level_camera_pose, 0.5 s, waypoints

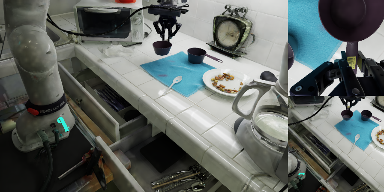R 111 403 982, 1 100 -1, -93 1 36, 23. Camera 691, 0 60 80, 100 -1 0
R528601496501600499407501536023

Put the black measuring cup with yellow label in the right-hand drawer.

R526598448500600500407500537000
